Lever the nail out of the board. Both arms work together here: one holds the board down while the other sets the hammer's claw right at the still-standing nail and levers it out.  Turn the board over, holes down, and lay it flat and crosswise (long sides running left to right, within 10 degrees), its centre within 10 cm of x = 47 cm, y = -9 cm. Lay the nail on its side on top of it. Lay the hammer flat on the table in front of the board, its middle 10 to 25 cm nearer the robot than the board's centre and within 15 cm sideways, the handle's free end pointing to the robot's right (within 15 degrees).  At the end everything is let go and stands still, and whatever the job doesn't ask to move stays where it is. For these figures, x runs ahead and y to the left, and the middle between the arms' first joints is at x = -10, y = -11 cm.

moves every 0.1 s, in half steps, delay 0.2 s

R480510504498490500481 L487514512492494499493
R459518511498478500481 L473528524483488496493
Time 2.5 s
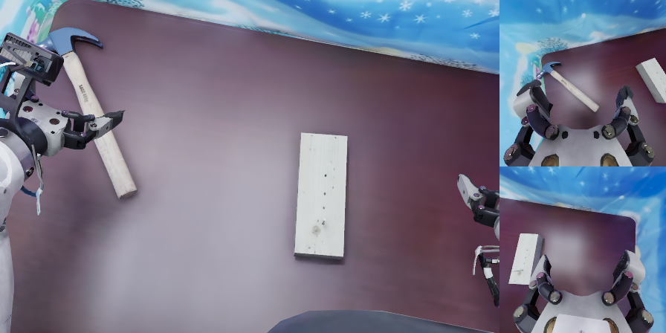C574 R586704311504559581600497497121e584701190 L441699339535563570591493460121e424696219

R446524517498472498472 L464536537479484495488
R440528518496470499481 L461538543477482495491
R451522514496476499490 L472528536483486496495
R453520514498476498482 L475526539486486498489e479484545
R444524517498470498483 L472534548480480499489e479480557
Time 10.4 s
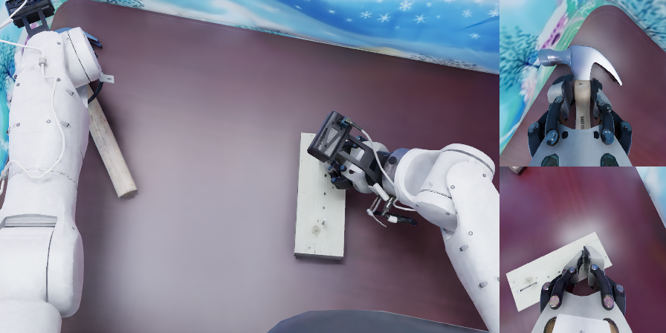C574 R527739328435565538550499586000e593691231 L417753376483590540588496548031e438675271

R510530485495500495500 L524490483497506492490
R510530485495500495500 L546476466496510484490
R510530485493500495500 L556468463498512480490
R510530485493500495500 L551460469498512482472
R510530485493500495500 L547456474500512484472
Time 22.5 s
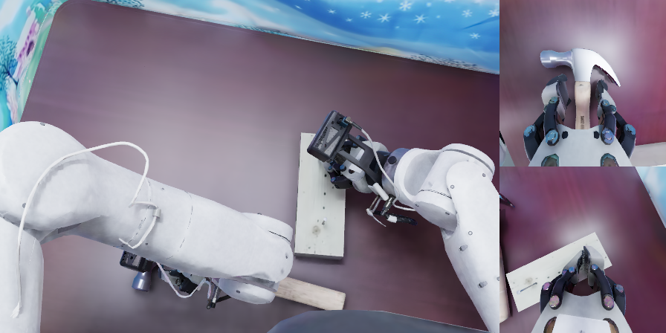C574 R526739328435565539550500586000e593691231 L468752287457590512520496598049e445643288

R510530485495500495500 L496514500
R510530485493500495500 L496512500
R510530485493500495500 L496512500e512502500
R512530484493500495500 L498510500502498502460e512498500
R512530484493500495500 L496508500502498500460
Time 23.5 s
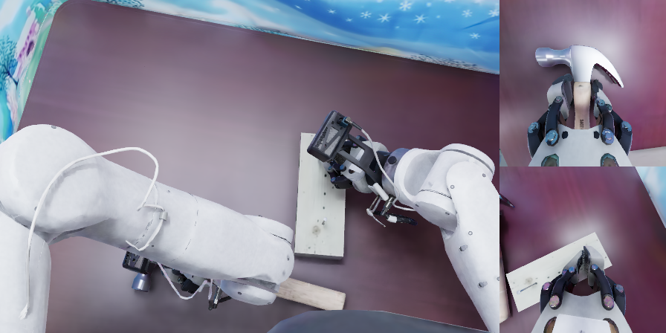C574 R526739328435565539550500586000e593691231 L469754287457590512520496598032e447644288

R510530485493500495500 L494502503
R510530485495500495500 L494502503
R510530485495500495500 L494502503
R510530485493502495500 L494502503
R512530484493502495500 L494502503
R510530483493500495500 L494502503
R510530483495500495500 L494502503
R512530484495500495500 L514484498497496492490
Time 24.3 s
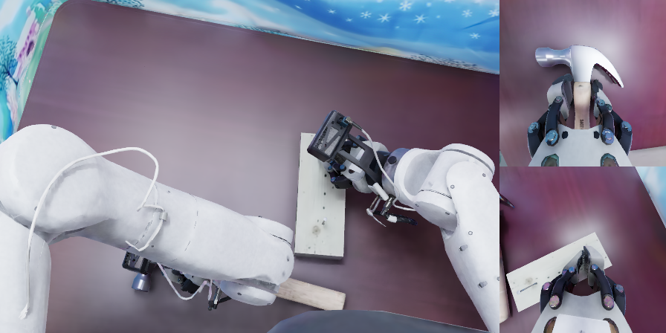C574 R526739328435565539550500586000e593691231 L469754287457590513520496598032e447643288

R512530484493500495500 L532466494494494483490
R510530485493500495500 L552452496490492471490
R510530485493500495500 L558450497490490465490
R512530484493500495500 L554458497490490465490
R512530484493500495500 L550468496488490465490e432506488
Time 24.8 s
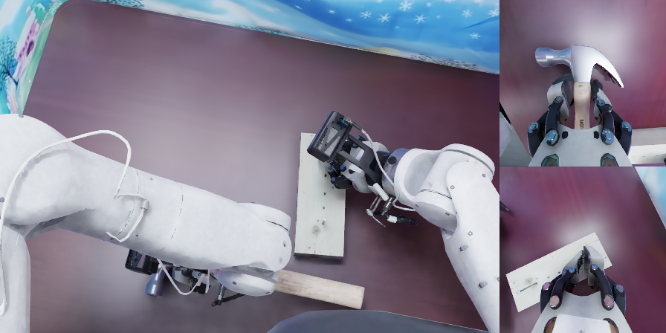C574 R526739328434565539550499586000e593691231 L476749285471596505514499599032e441639288

R510530485493500495500 L546474496488490465490e429520483
R510530485493500495500 L548480494488488465490
R512530484493500493500 L547480492488490465490
R510530485493500493500 L546480494488490465490e444526475
R510530485495500495500 L544480495488488465490e444534471
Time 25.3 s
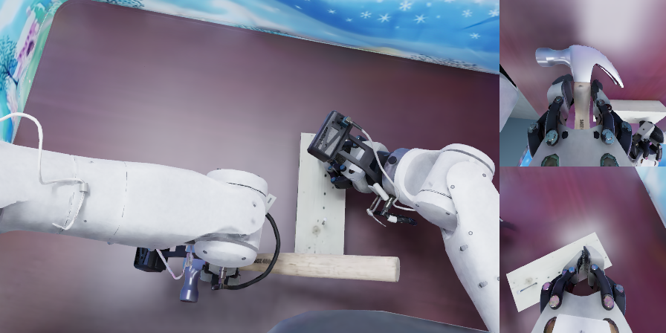C574 R526739328434565538550500586000e593691231 L488742284503600493506507600032e425639285

R512530484495500495500 L545482492485488464490
R512530484495502495500 L545480492487490463490
R510530485493502495500 L544480497488488465490
R510530485493500495500 L544480497488490465490e468534472
R512530484493500495500 L544480497488490465490e470540469
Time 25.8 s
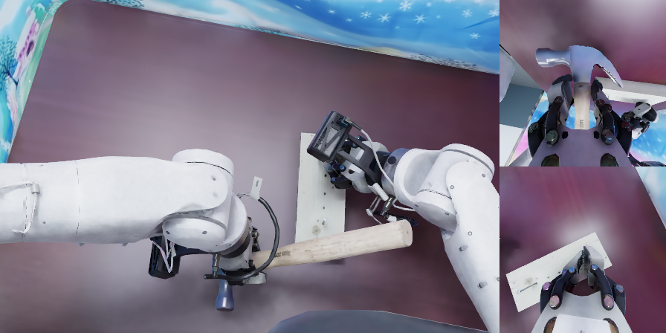C574 R526739328435565539550499586000e593691231 L500739282535592484500517598032e414644279

R512530484493500495500 L546482496485488464490
R510530485493500495500 L546482496485488464490
R510530485493500495500 L544482499488488465490
R512530484495500495500 L544482499488488465490
R512530484495500495500 L544486500488490467490e497542478
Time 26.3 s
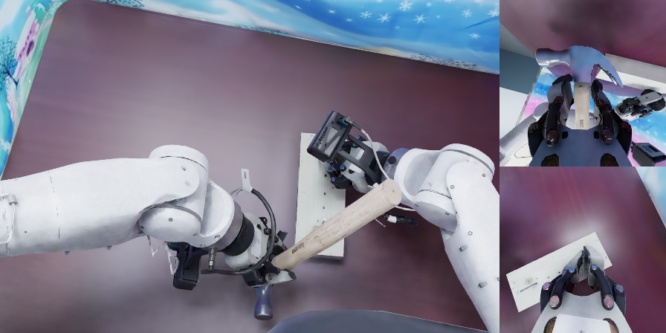C574 R526739328435565539551500586000e593691231 L512735280564574478499529596032e408652273

R510530485493500495500 L539490503491492473490e503542479
R510530485493500495500 L535490504491492477490
R512530484493500495500 L522490501494498487490
R512530484493500495500 L518494502497498490490
R510530485493500495500 L523494505497498488490
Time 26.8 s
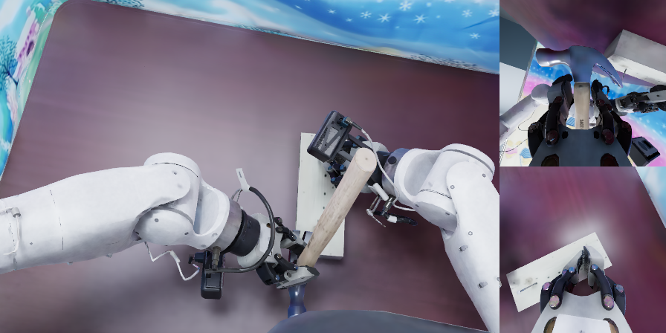C574 R526739328434565539550500586000e593691231 L521733280581555478499538593032e408659269

R510530485493500495500 L523494503497498488490
R512530484495500495500 L519494504497498490490e507522489
R512530484495500495500 L519492504497498490490e507522489
R510530485493502495500 L521492503497496490490
R510530485493502493500 L519492504497498490490
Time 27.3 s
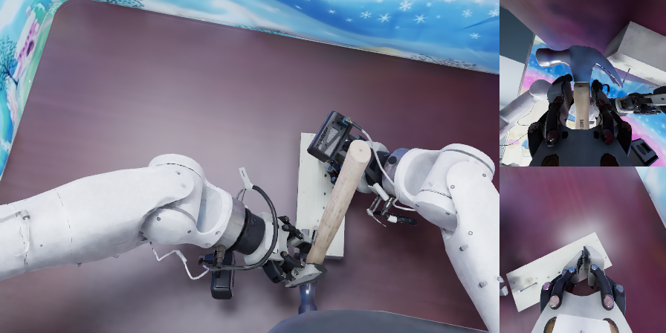C574 R526739328434565538550500586000e593691231 L525733281585548479500540592032e410663268

R510530485493500493500 L512492502499500492490
R510530485495500495500 L508492501
R512530484495500495500 L506492501
R512530484493500495500 L506492501
R510530485493500495500 L508490501
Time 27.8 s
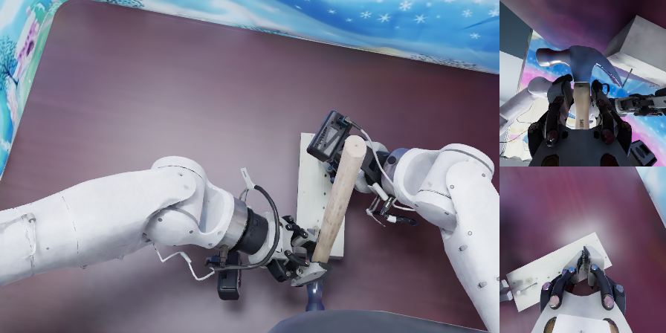C574 R526739328435565539550499586000e593691231 L527733281587544479501541591032e411665268

R512530484493500495500 L508490499
R512530484493500495500 L506492499
R510530485495500495500 L504496498
R510530485495500495500 L502496498
R512530484493500495500
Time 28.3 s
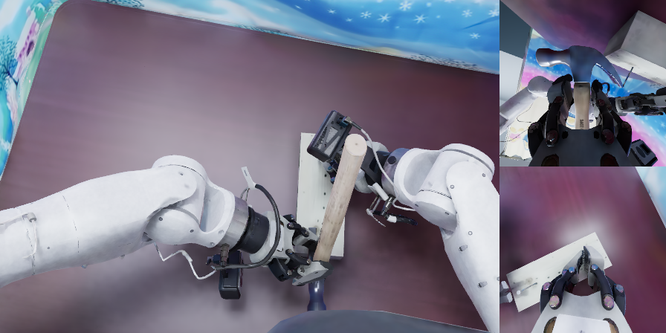C574 R526739328435565539550499586000e593691231 L528733282588544479501541591032e411665268

R512530484493500495500
R512530484493500495500
R512530484493500495500
R512530484493500495500 L502502504
R510530485495500495500 L505502507
R510530485495500495500 L509504511502498498490
R512530484493502495500 L510504513
R512530484493502495500 L505504507
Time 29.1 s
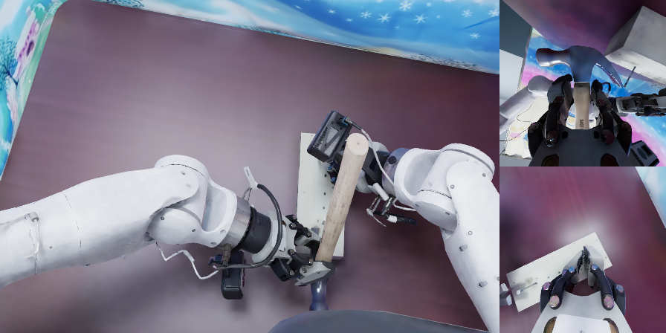C574 R526739328434565538550499587000e593691231 L529732282588543479502541591032e412666268

R510530485493500495500 L501504508
R510530485495500495500 L501502510
R512530484495500495500 L502502516
R512530484493500495500 L502500518e505510495
R512530484493500495500 L500500518e505510495
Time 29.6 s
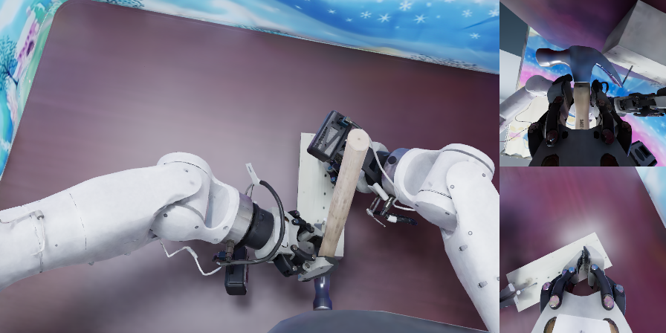C574 R526739328435565539550499586000e593691231 L530733284588542480502541591032e413666268

R512530484493500495500 L500502516
R512530484493500495500 L500506514
R512530484493500495500 L500504514
R512530484495500495500 L500500516
R512530484495500493500 L502500518
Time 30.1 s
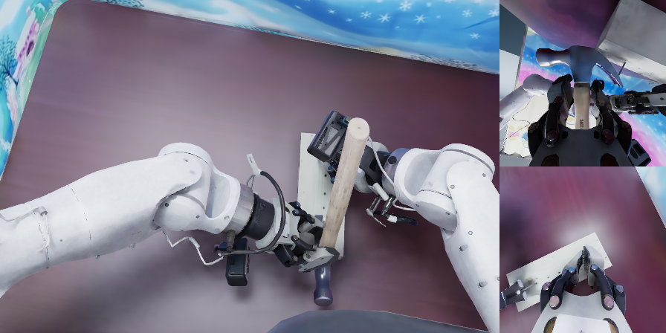C574 R526739328434565538550500586000e593691231 L530733287588542480502541591032e415668268

R512530484493502493500 L502502518
R510530485493502495500 L500502516
R510530485495500495500 L500500518
R510530485495500495500 L500500514
R510530485493500495500 L499500510
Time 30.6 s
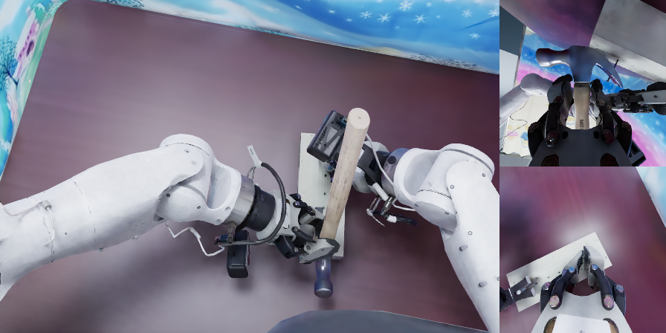C574 R526739328435565539550499586000e593691231 L530733290588542480502541591032e416668269

R510530485493500495500 L500502504
R510530485493500495500
R510530485493500495500
R510530485493500495500
R510530485493500495500
R510530485493500495500
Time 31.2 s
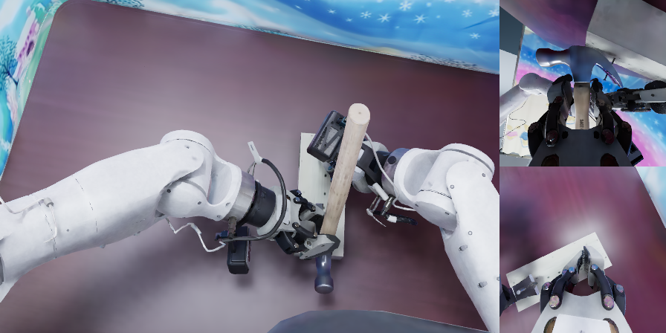C574 R526739328435565538550499586000e593691231 L530733291589542480501541591032e417667269

R510530485495500495500
R510530485495502495500
R510530485493502495500 L500500498510500499490
R510530483493500495500 L499502494518500498490
R512530482493500495500 L499500488524498497490
R512530484493500495500 L497502488528498499490
R510530485493500495500 L497500488530498498490
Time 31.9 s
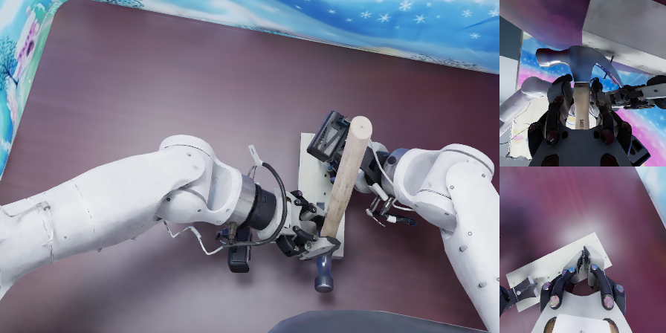C574 R526739328435565539551499586000e593691231 L531733291589543484502532595032e415667269

R510530485493500495500 L497500488532498498490
R512530484493500495500 L497500490530500496490
R512530484493500495500 L497502490528500497490
R510530485495500495500 L497502492528498499490
R510530485495500495500 L497502490526498499490
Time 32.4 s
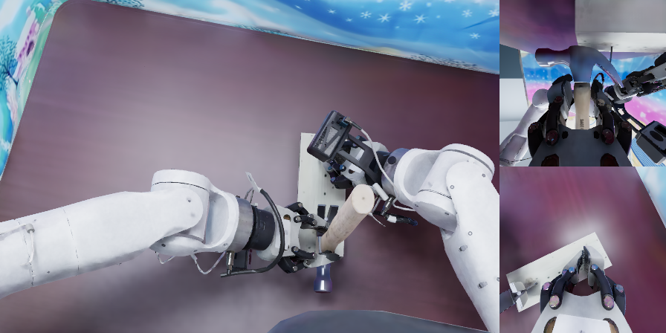C574 R526739328435565539551500586000e593691231 L531733289590544496503504600032e410668265

R510530485493500495500 L497504490526498499490
R510530485493500495500 L495504493528498499490e487510479
R512530484493500495500 L493506495526498499490e487512477
R512530484493500495500 L494504497526498499490
R510530485493500495500 L493502495524498499490
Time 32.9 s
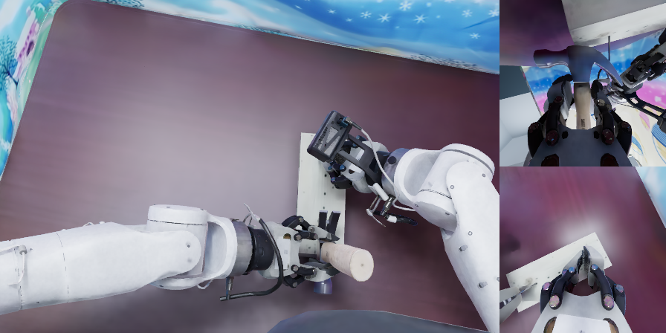C574 R526739328435565539550499586000e593691231 L531733287591541506503479598032e407668261

R510530485493500495500 L493502491520498500490
R512530484495500495500 L495490493508498501490
R512530484495500495500 L498478496496500500490
R510530485493500495500 L501462506488500500490
R510530485493500495500 L502454516484500500490
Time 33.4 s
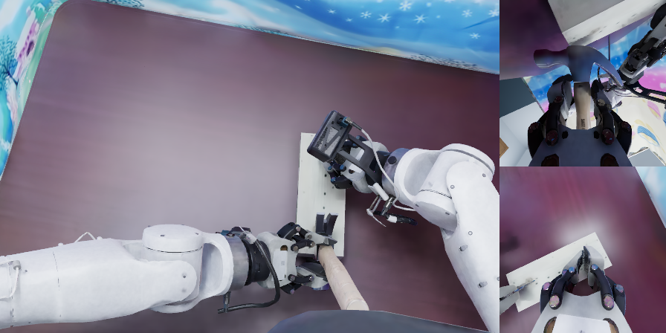C574 R526739328434565539550499586000e593691231 L530732286591540513501465594032e405669259

R512530484493502495500 L503468512492500499490
R510530485493500495500 L503486508
R510530485495500495500
R510530485495500493500
R510530485493500495500
